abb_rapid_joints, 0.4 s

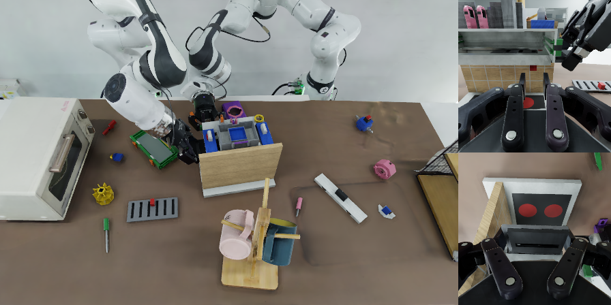R joints 4 4 17 -123 35 128 79, 493 -113 136, -9 49 -87, -98 -19 -1, 73. L joints 36 -73 -105 -121 39 143 -128, 412 -73 124, 99 17 0, 17 -99 0, 27. Camera 1031 -35 884, -58 3 -81, 1 100 2
T_ROB_R: MoveAbsJ [3.7,4.4,17.0,-122.8,35.5,128.0,79.2], vmax, fine, tool0;
T_ROB_R: g_MoveTo 72.6;
T_ROB_L: MoveAbsJ [35.8,-73.3,-105.0,-121.3,39.2,143.0,-128.4], vmax, fine, tool0;
T_ROB_L: g_MoveTo 26.8;

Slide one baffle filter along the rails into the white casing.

T_ROB_R: g_MoveTo 87.6;
T_ROB_L: g_MoveTo 26.3;
